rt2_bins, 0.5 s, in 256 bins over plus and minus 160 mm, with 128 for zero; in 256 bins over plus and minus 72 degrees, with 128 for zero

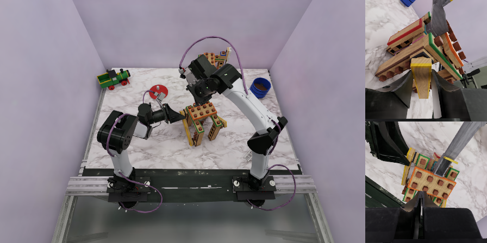R 302 -18 281, 37 30 -88, 69 -72 5, 3. L 315 49 138, 35 -94 0, -56 -22 80, 31. Camera -161 69 939, 48 -3 -87, -1 -100 2

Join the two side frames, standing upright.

0 127 131 106 124 132 130 255 128 128 128 128 128 128 255
